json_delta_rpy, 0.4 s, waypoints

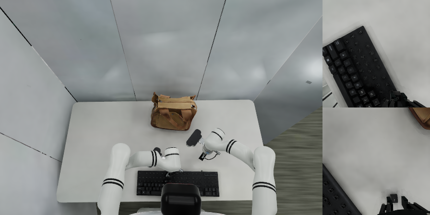R 356 -164 32, 0 0 -100, 82 -57 0, 25. L 263 22 54, 0 0 -100, 88 -47 0, 14. Camera 67 53 1246, 43 2 -90, 2 -100 -1

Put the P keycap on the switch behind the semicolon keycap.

{"right": {"position": {"x": 0.0, "y": -0.1, "z": 0.2}, "rotation": {"roll": 0.0, "pitch": -0.1, "yaw": 0.6}, "grip": 0.41}, "left": {"position": {"x": -45.2, "y": -15.1, "z": -4.7}, "rotation": {"roll": 0.0, "pitch": -0.2, "yaw": 28.3}, "grip": 0.00}}
